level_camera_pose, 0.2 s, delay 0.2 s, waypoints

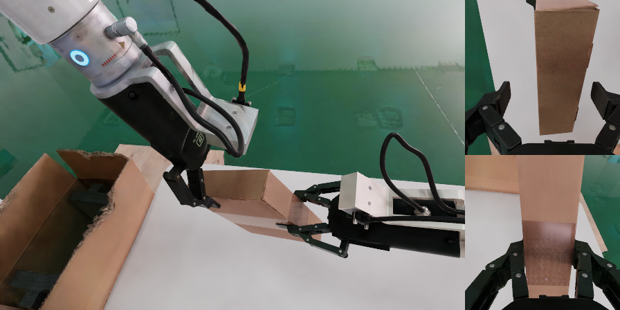R 54 416 207, -82 45 36, 30 -20 93, 46. L -47 336 232, 32 94 7, -33 18 -93, 94. Camera 700, -8 76 65, 99 11 0
R513604302418545536530480593046 L488584308532594507467518407094

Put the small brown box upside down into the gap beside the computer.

R516592300413539531519468593004 L485577306544590507469522407094
